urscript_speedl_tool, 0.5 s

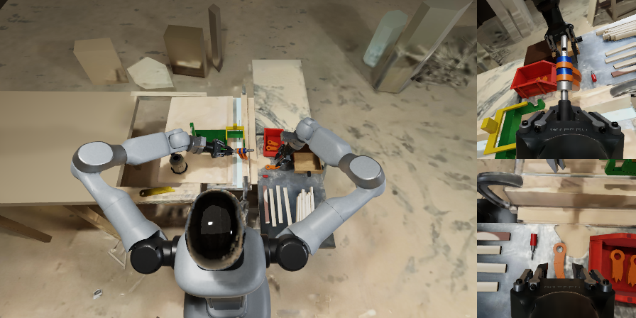R 214 1166 666, -34 94 -2, -3 0 100, 41. L -14 1077 674, 78 59 20, -5 37 -93, 20. Camera 1215, 1 86 51, 100 -2 0

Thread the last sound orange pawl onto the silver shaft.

speedl(in_tool([0.034, -0.001, 0.091, -0.01, -0.01, 0.02]), a=5) # right
rq_move(150) # right
speedl(in_tool([0.000, 0.000, 0.000, 0.00, 0.00, 0.00]), a=5) # left
rq_move(255) # left
